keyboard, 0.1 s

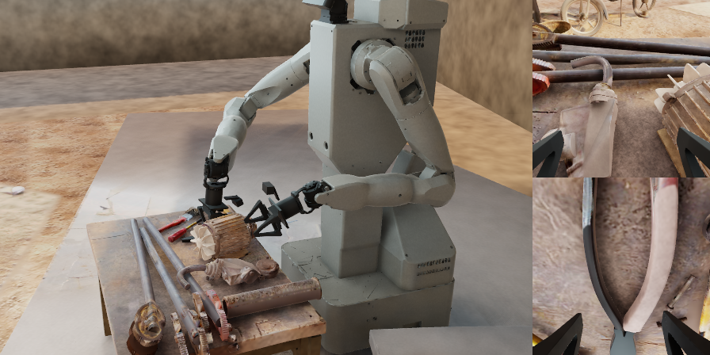R -184 854 1843, -9 99 -4, 48 1 -88, 61. L -40 741 1609, -88 37 -30, -33 -1 95, 89. Camera 889, 0 34 94, 100 0 0

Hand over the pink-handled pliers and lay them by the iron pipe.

R> f2 s1 x1
